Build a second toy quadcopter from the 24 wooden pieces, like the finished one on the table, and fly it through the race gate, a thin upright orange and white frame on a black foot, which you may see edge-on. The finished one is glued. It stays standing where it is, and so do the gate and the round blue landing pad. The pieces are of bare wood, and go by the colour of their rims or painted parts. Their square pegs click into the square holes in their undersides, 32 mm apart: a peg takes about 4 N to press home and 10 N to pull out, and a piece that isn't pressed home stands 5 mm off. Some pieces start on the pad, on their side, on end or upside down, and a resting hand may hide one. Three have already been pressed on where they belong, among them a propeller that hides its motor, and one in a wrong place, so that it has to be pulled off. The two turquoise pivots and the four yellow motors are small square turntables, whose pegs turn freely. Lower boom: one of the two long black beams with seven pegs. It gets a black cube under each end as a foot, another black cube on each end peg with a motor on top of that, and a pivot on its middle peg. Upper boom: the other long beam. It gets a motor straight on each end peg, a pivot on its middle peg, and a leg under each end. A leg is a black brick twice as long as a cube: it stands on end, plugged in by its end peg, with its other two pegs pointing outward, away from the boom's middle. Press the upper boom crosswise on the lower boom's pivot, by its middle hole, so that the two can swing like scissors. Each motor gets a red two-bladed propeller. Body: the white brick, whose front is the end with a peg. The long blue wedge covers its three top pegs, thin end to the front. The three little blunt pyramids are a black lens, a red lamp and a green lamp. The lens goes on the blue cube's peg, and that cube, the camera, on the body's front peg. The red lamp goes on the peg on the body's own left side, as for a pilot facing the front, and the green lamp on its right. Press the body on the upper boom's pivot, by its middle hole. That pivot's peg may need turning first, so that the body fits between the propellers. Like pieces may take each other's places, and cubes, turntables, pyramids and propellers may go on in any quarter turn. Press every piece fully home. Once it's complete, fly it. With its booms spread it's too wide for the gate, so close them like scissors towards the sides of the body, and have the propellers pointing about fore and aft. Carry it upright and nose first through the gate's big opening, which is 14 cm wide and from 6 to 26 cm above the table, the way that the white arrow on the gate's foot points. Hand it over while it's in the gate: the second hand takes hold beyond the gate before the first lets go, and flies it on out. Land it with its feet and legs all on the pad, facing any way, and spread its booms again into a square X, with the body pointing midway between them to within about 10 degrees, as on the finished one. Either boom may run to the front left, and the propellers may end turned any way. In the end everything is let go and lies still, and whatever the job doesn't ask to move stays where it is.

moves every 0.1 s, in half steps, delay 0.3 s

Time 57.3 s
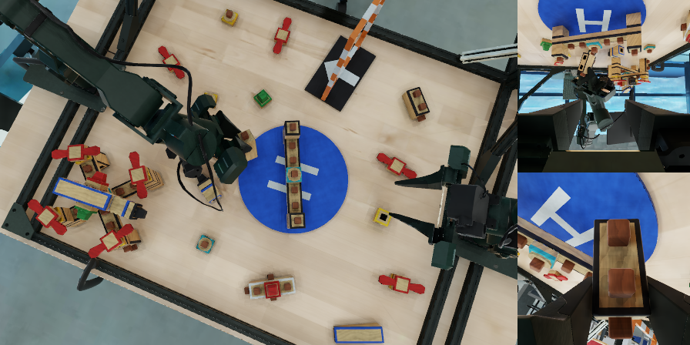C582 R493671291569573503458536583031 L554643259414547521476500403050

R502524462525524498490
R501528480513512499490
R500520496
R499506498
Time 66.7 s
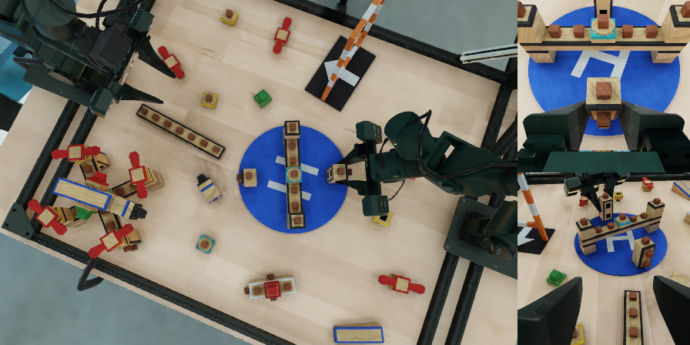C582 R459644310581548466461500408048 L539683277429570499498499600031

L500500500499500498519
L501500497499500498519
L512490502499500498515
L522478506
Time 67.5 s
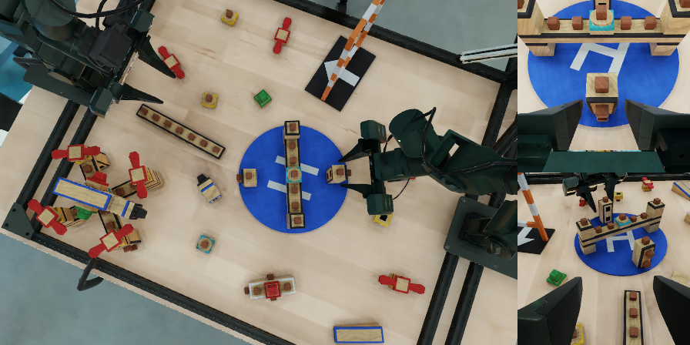C582 R459644310581548466461500408048 L543681278430571499497499600050

L508466514560452493500
L499472520563448491500
L489476520565446489500
L485478521563448489500
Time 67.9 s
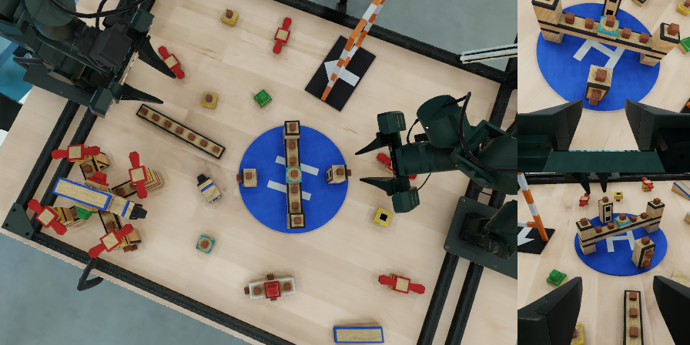C582 R459644310581548466461500408048 L549672279431572502482481597050

L475478523561446486500
L469476530563446485500
L452470537563444485500
L442470539562446483500
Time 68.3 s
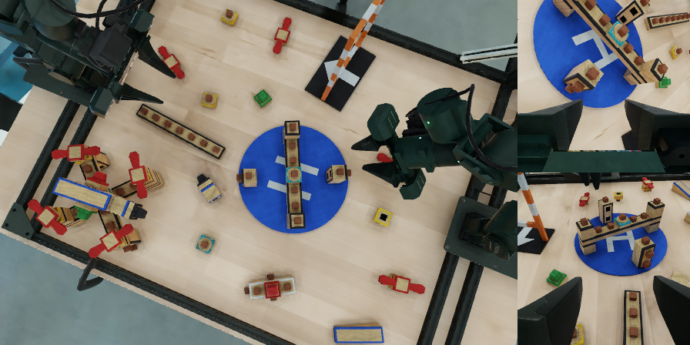C582 R459644310581548466461500408048 L547667283433574508448446567050

L413466546558448483500
L392468553554450484500
L374476552550454486500
L366486548547460487500
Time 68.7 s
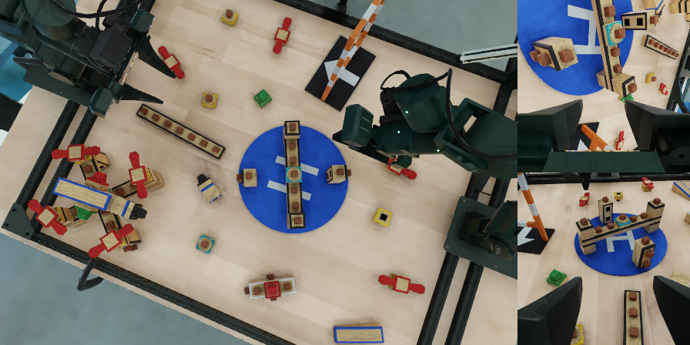C582 R459644310581548466461500408048 L536661291436576516425435509050

L360502538546462486500
L359510530546462486500
L360524516544460486500
L362530511546462486500
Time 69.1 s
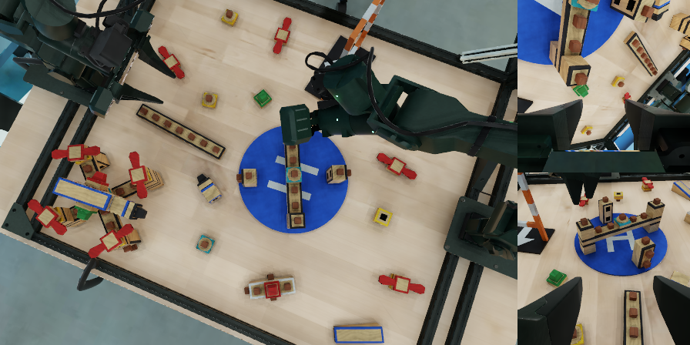C582 R459644310581548466461500408048 L510657300438575522423447464050

L366544499543464484500
L366550490546464486500
L381562484540466488500
L393570481536470487500
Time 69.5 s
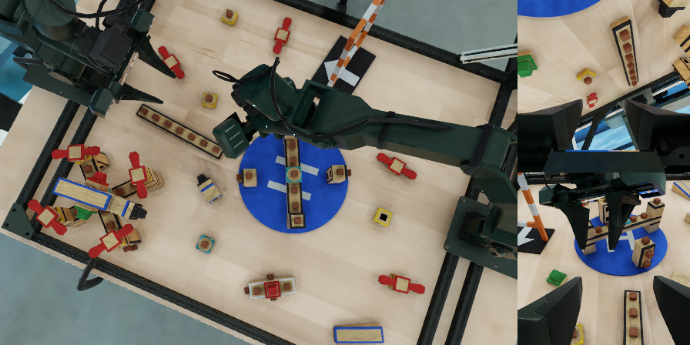C582 R459644310581548466461500408048 L482663303438573528434471431050

L429556490522482491500
L457546500511492495500
L483524505
L494508502
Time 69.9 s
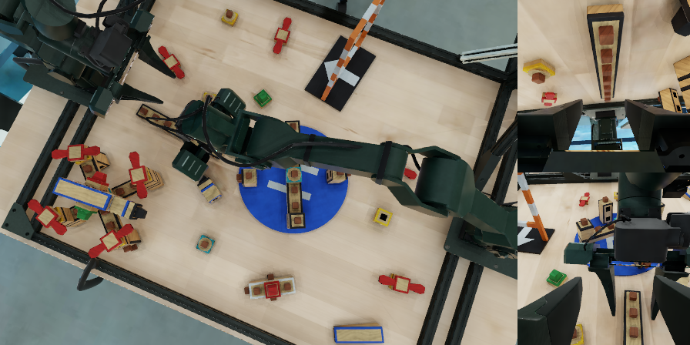C582 R459644310581548466461500408048 L460677299437571533451496413050

hold
hold
hold
hold
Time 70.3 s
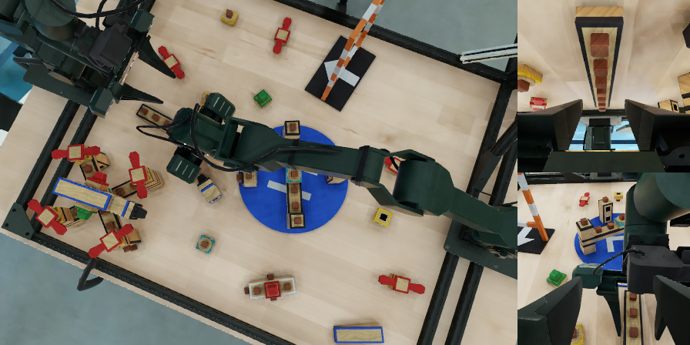C582 R459644310581548466461500408048 L456681300437571533452499412050

hold
L490516506
L479536511
L477538512500500500492
L480534510500500500492
L489516505500500500474
L496506500500500500478
L500502500500500500487
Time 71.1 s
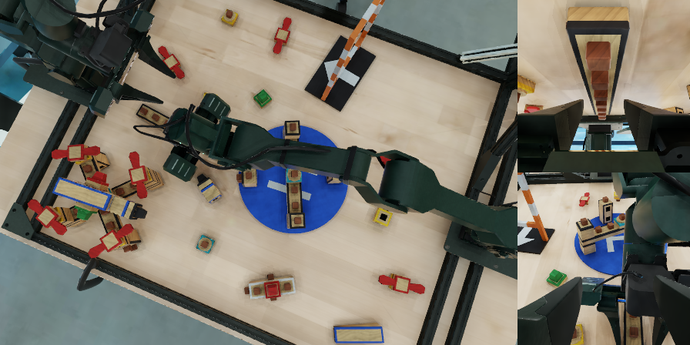C582 R459644310581548466461500408048 L453687302437570534452499412045

L499502498500500500490
L499504498500500500490
L499504498500500500490
L499500498
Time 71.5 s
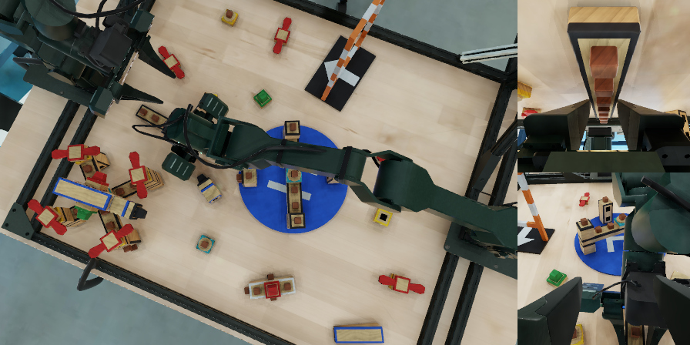C582 R459644310581548466461500408048 L452688302437570534452500412031

hold
L502480499
L504464500502498504490
L522440495501492502490
L540428488500484500490
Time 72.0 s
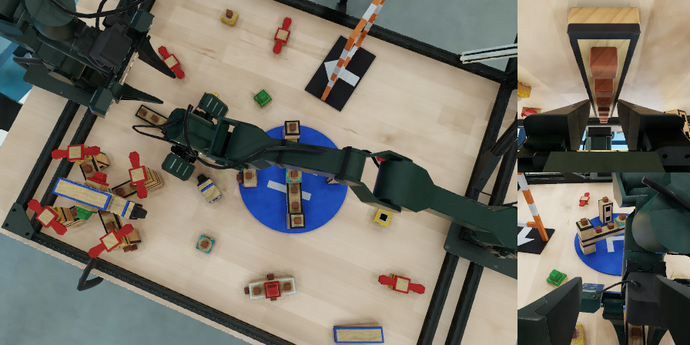C582 R459644310581548466461500408048 L452688302437570534452500412031

L562428481501478497490
L574436474501476497490
L587448469500476496490
L593454464499476498490
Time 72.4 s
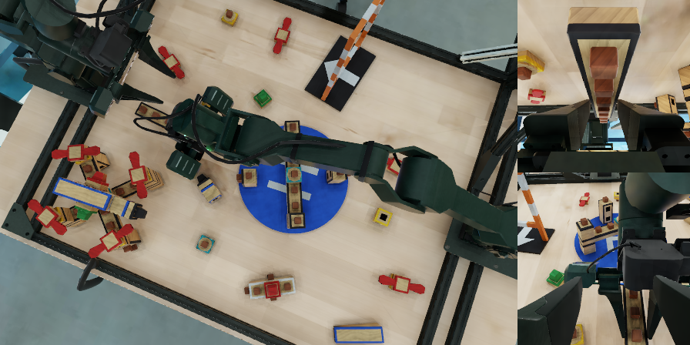C582 R459644310581548466461500408048 L457677301435570530458500409031

L602466458499476498490
L605470457501474497490
L610478451501476497490
L614486447500476500490
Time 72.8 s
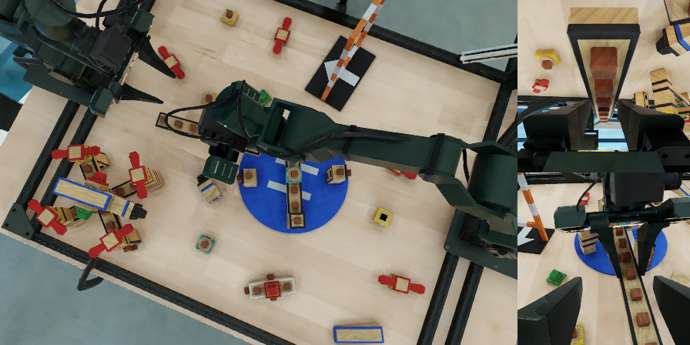C582 R459644310581548466461500408048 L472667295433571520472500404031

L615498442499476503490
L614508440501476502490
L594516451501480502490
L574522459501484502490
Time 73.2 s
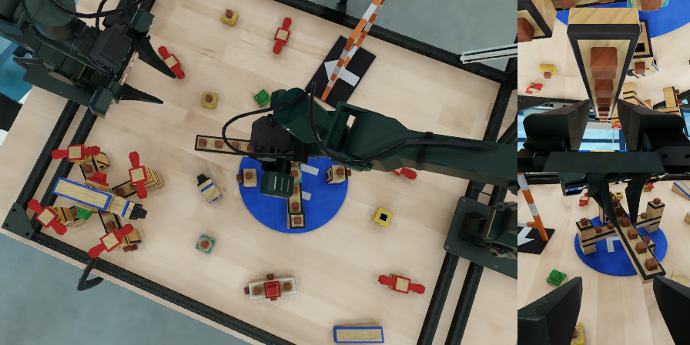C582 R459644310581548466461500408048 L497662285431572506490500400031

L542528476501492502490
L519530488
L506516498
L502506499
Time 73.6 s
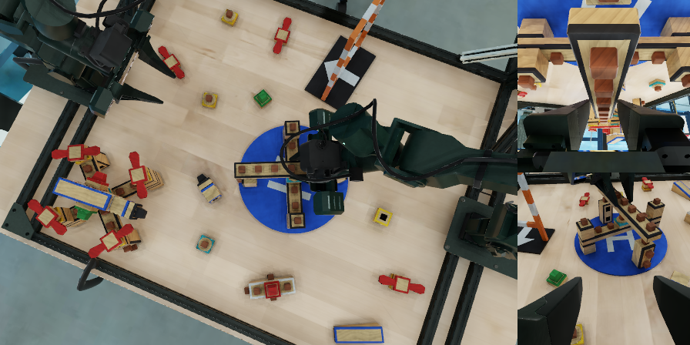C582 R459644310581548466461500408048 L514664276429571498503500400031

hold
hold
hold
hold
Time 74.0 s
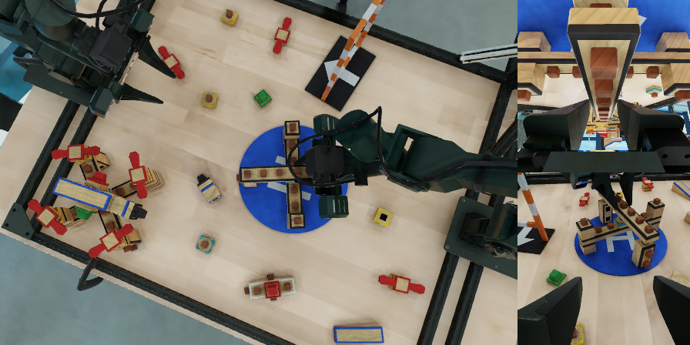C582 R459644310581548466461500408048 L516668275429570497504500400031

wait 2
L501496502500498504490
L501496502499498509490
L501500502499500507490
hold
L501506497
L501506497
L502506499
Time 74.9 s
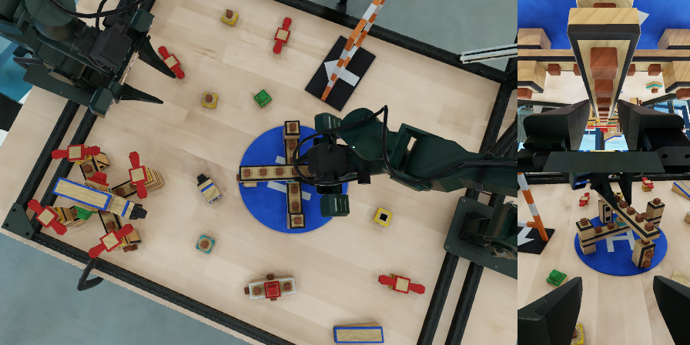C582 R459644310581548466461500408048 L516667275426567497504500400031

L503506501
L502504499
L504504498
L499502498
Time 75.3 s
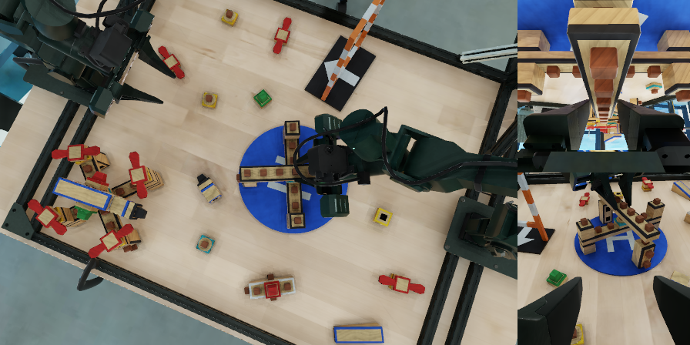C582 R459644310581548466461500408048 L516668275426567497504500400031

L497502497
L496500502
L500502506
L503502503
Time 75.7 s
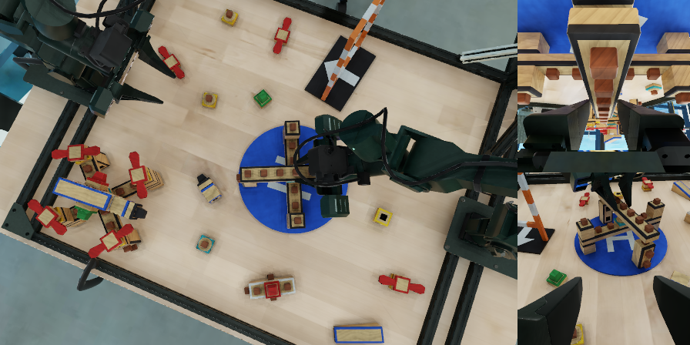C582 R459644310581548466461500408048 L516669275426567497504500400031

L504500498
L503502497
L504506498
L502506499
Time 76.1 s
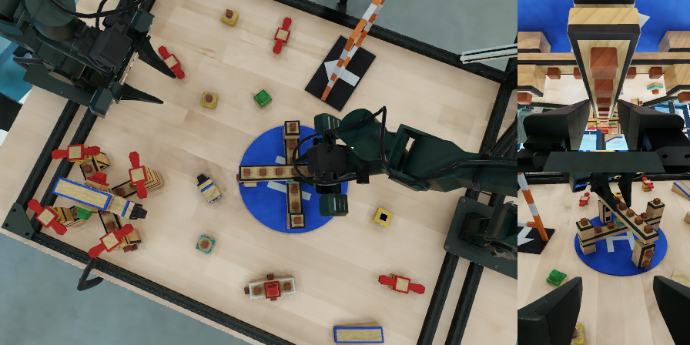C582 R459644310581548466461500408048 L516668275426567497504499400031

L502506499
L504506498
L505506496500496500490
L502506495
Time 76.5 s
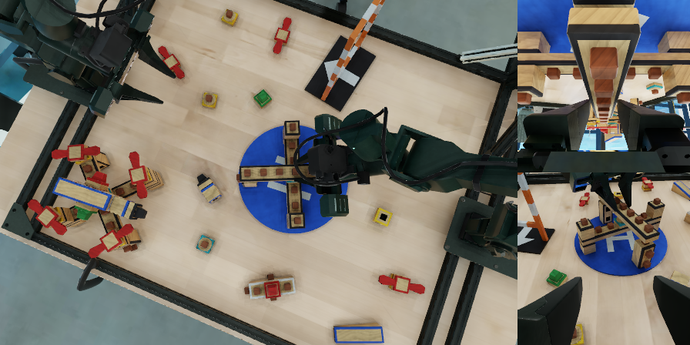C582 R459644310581548466461500408048 L516668275426567497504500400031

L497506497
L498504501499502498490
L502502506499508498490
L503502503499504498490
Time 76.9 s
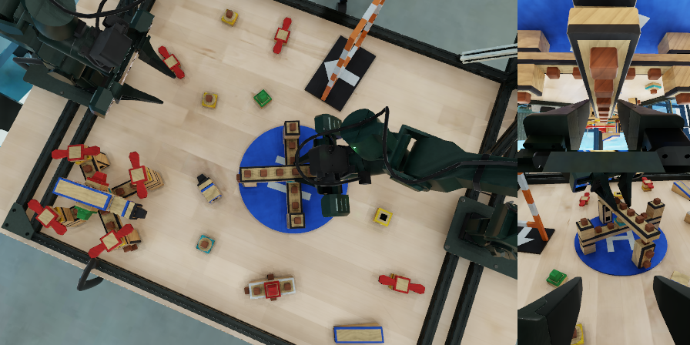C582 R459644310581548466461500408048 L516669275425566496505500400032

L506502498
L504502498501498497490
L502504499
L503502501500500496490
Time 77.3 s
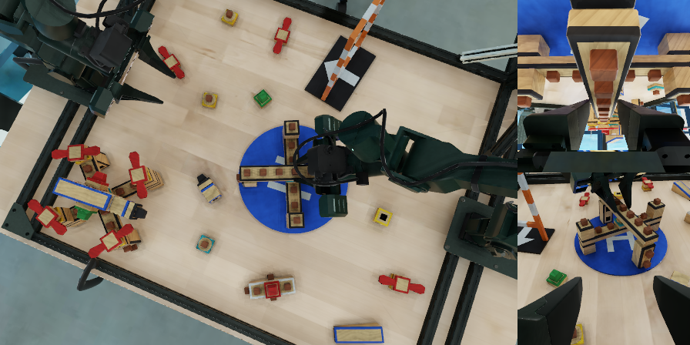C582 R459644310581548466461500408048 L516669275426567497503499400031

L504502500500502496490
L502500499501498497490
L497498499500494500490
L496500500
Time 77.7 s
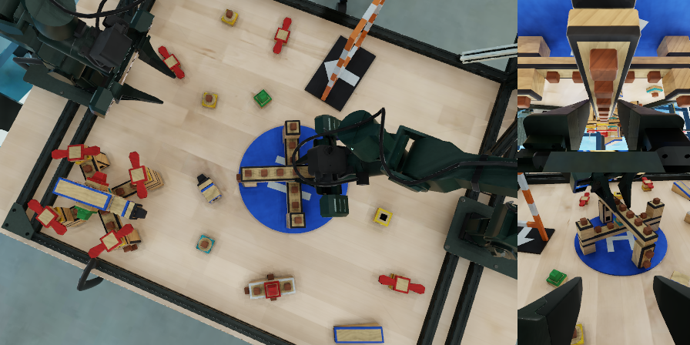C582 R459644310581548466461500408048 L517670275427569497503500400031

L496500500499502498490
hold
L500502500499506498490
L503502501
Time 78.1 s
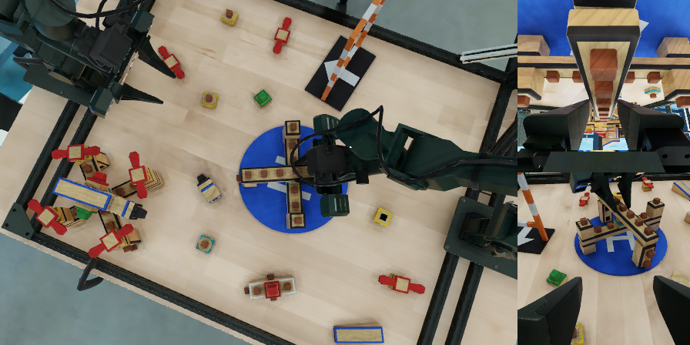C582 R459644310581548466461500408048 L517669275428569496506500400031

L504502500499498498490
hold
hold
hold
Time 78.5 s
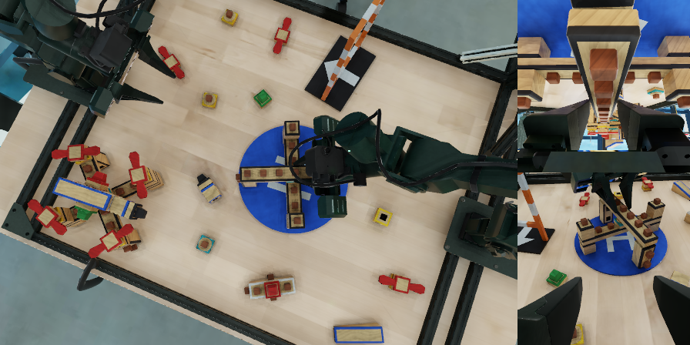C582 R459644310581548466461500408048 L516670275428570498503499400031

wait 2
L500502500
L502504499
L504510498
L504514498
L506516498498500496490
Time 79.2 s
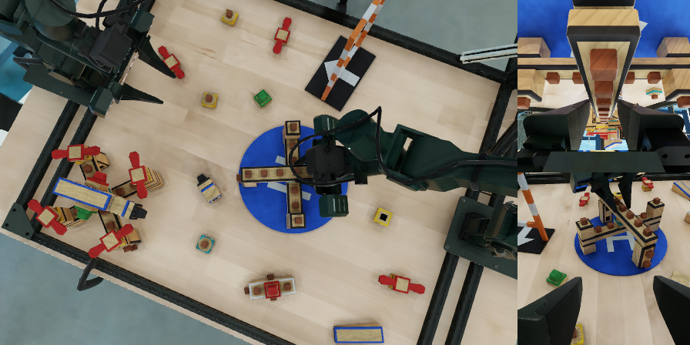C582 R459644310581548466461500408048 L517670275428570497504499400031

L507516497
L507520497498502494490
L509522496498502494490
L511524495497500493490
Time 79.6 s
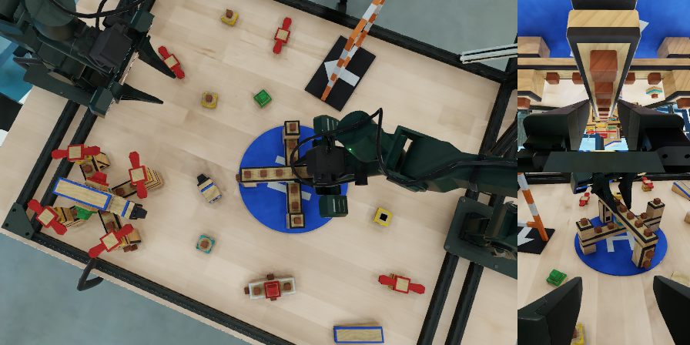C582 R459644310581548466461500408048 L516670275427569497504500400031

L512524497497500493490
L512522497497500493490
L511520495498500494490
L507516497
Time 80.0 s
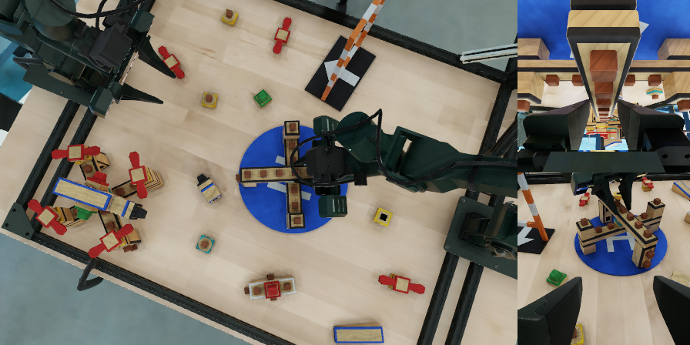C582 R459644310581548466461500408048 L516671275427569497504500400032

L509516496498500494490
L504506498499500498490
L500498500500500500490
L497494499501500502490
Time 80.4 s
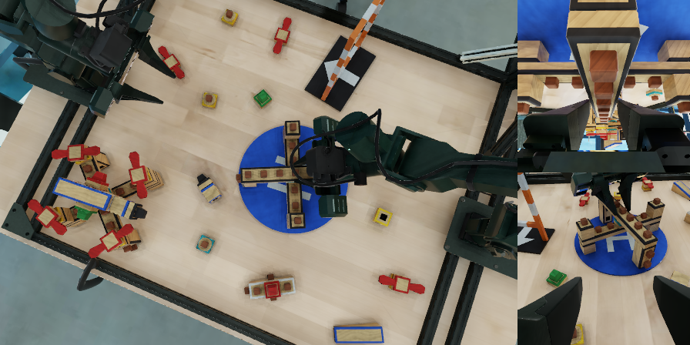C582 R459644310581548466461500408048 L516671275428569497504499400031

L496492500
hold
hold
hold
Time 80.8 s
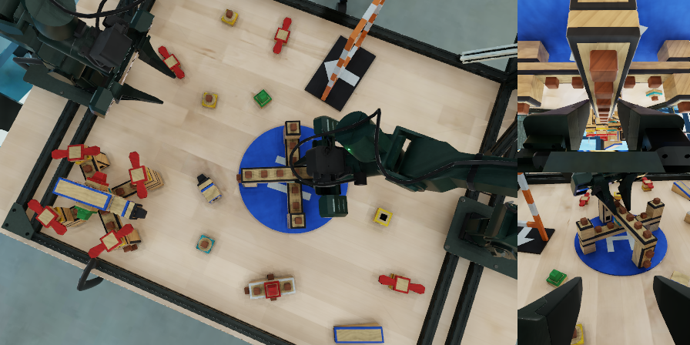C582 R459644310581548466461500408048 L517671275428569497504499400031

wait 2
L500500500
L500500500500512500490
L500500500500524500490
L500500500498540501490
L500502500498550501490
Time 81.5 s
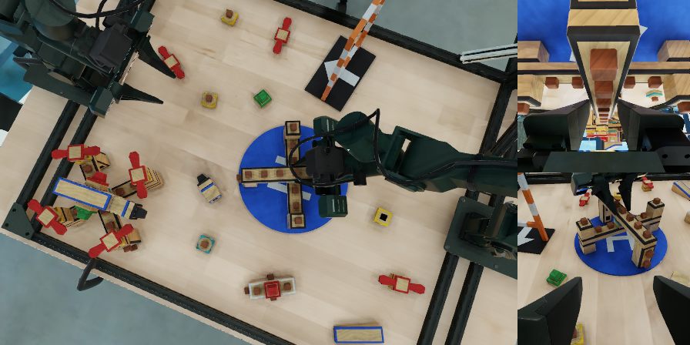C582 R459644310581548466461500408048 L517671275429570497504499400031

L500502500500554500490
L500502500500556500490
L501500502500556500490
L500498500498554501490
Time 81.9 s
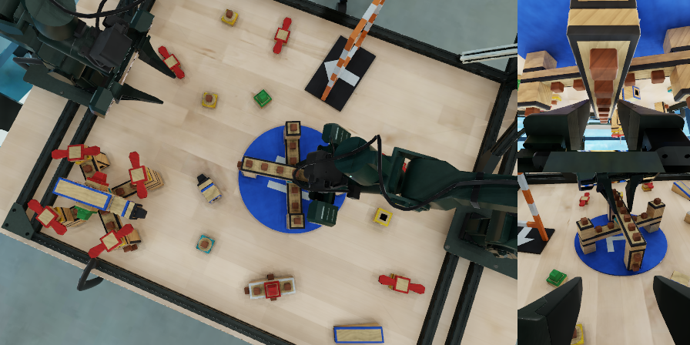C582 R459644310581548466461500408048 L516671275431570517475499403031

L500500500498544501490
L500500500500536500490
L501498502500520500490
hold
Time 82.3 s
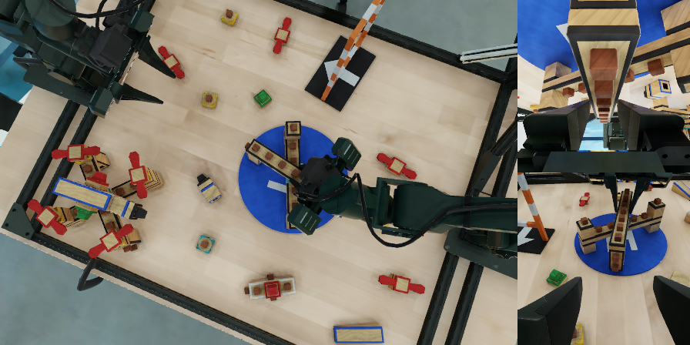C582 R459644310581548466461500408048 L516671274442570541441499419031

hold
hold
hold
hold
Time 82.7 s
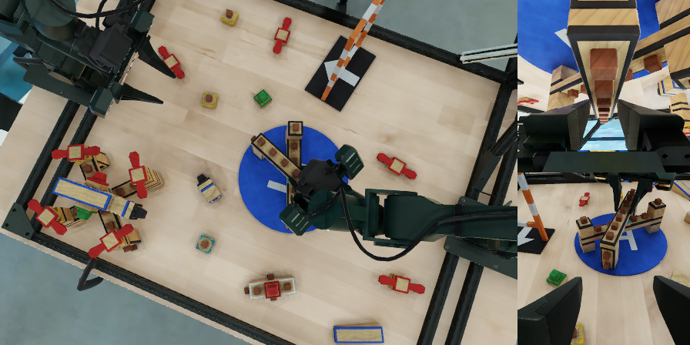C582 R459644310581548466461500408048 L516671275447570548432499427031

L500500500500506500490
L499500498500512500490
L500500500500508500490
hold
hold
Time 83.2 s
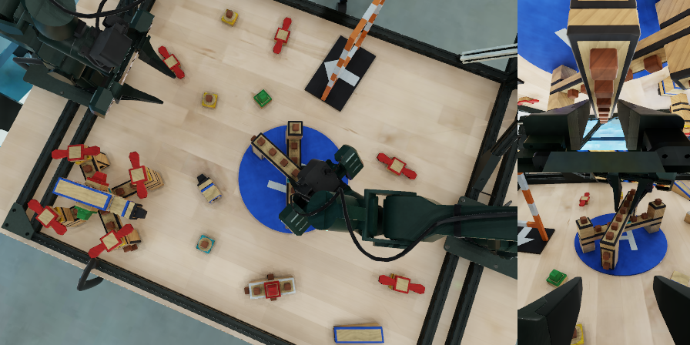C582 R459644310581548466461500408048 L516671275448570549430499428031

hold
hold
R503496490505506502500 L500500500500500500519
R503492481510514504500 L500500500500500500519
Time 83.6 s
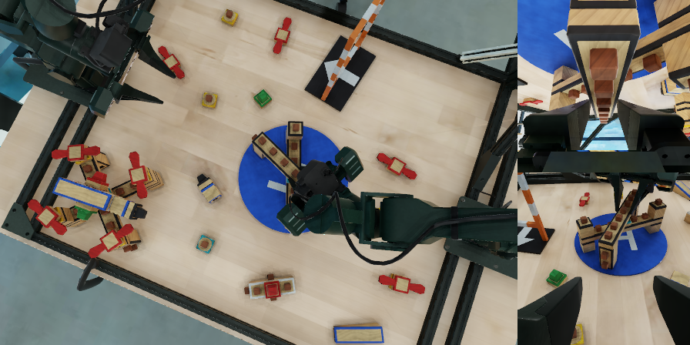C582 R459644310581548466461500408048 L516671274450570550429499430031

R507480465519528505500 L510480492500500500515
R513480452527536508500 L518462482
R520484438532546511482 L538438482500492504500
R523492430534550514482 L555424486499484507500
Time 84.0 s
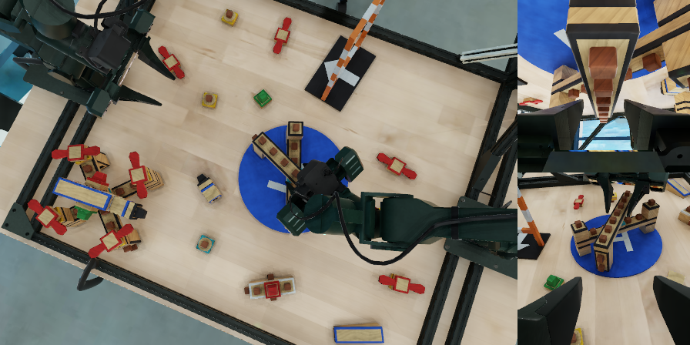C582 R459642307578550463455504411048 L516671274449570550429499430048

R525500425532554515489 L567426490499478509500
R526508420529554514500 L575432489501474508500
R528516420526554511500 L577446488505472511500
R528524415524556512500 L576454484507470512500
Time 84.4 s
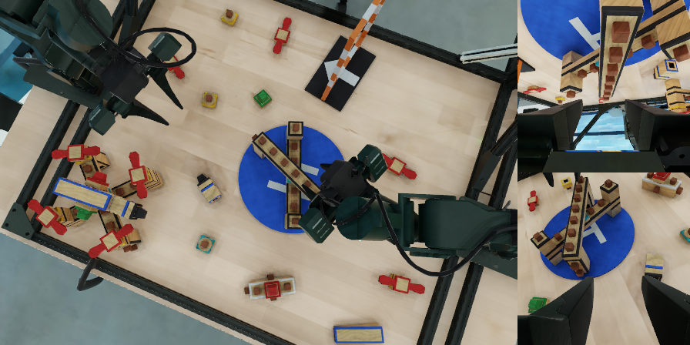C582 R463641296561565455432515428032 L523660272445568548432497427050

R525534412521556513500 L573466479511470515500
R523542413518556512500 L573472477511472517500
R518554413515556511500 L563486474514472514500
R516562411512558513500 L556494473515474511500
